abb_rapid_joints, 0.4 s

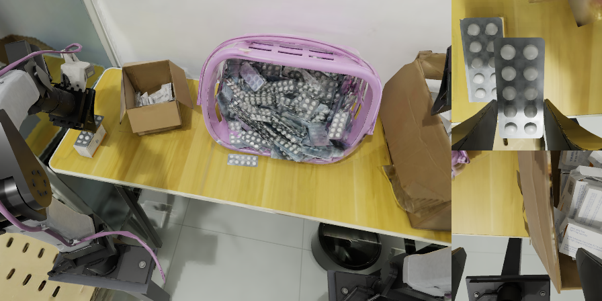R joints -12 85 110 -87 -4 -9, 276 -359 313, 47 -2 -88, -3 -100 0, 87. L joints 28 84 62 -43 18 31, 294 428 120, 50 -9 -86, -12 -99 3, 36. Camera -121 17 716, 54 7 -84, 12 -99 0
T_ROB_R: MoveAbsJ [-11.5,85.3,110.0,-86.7,-4.4,-8.8], vmax, fine, tool0;
T_ROB_R: g_MoveTo 87.0;
T_ROB_L: MoveAbsJ [28.3,84.1,62.1,-43.4,18.1,30.8], vmax, fine, tool0;
T_ROB_L: g_MoveTo 36.4;

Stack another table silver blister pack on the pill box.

T_ROB_L: MoveAbsJ [32.5,89.0,62.8,-37.8,19.7,33.9], vmax, fine, tool0;
T_ROB_L: g_MoveTo 29.0;
